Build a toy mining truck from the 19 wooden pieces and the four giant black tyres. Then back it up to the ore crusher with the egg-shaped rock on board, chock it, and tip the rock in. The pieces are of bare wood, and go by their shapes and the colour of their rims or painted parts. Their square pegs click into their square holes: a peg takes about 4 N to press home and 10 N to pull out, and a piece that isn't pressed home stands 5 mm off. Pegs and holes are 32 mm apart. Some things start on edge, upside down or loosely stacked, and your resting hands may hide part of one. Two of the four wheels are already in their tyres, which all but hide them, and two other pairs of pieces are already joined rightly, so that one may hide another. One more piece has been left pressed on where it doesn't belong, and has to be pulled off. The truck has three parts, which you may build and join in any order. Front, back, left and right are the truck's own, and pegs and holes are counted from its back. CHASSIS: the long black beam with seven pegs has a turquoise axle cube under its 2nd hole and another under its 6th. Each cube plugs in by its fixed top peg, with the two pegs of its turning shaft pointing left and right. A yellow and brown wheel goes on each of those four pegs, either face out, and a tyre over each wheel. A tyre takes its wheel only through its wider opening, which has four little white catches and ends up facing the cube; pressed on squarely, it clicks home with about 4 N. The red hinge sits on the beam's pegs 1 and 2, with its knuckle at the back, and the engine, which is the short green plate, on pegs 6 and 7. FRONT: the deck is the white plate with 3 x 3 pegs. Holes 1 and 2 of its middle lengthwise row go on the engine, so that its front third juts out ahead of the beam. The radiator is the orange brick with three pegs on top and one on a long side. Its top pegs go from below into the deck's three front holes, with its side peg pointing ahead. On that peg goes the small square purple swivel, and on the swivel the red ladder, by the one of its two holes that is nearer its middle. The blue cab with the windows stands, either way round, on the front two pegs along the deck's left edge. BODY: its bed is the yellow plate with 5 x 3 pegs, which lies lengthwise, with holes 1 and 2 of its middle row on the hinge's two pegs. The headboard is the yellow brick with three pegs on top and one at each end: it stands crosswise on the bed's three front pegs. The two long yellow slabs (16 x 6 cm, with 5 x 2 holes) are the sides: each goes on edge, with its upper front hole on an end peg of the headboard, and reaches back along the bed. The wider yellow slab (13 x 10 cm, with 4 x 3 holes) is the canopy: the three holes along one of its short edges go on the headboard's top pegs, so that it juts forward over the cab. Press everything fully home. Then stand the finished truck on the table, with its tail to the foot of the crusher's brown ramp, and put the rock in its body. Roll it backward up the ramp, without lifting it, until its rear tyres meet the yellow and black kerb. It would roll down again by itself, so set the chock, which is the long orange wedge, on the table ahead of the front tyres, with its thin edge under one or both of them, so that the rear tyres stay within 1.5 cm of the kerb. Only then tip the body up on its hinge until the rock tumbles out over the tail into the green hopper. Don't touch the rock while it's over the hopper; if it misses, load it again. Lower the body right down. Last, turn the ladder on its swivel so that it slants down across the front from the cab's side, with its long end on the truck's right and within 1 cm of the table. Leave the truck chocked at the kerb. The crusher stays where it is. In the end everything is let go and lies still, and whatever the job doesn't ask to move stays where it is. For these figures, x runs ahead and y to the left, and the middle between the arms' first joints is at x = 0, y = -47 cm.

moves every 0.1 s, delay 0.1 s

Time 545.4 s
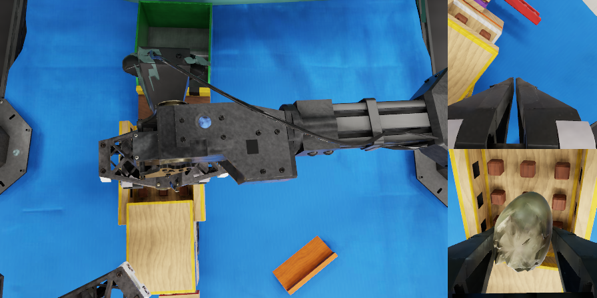C578 R478628269480598502598520506040 L464619225498600498423498436000

R495502500 L497503498
R497502500 L497502498
R499505501 L497503499
R500508500 L498503499
R500506501 L498503499
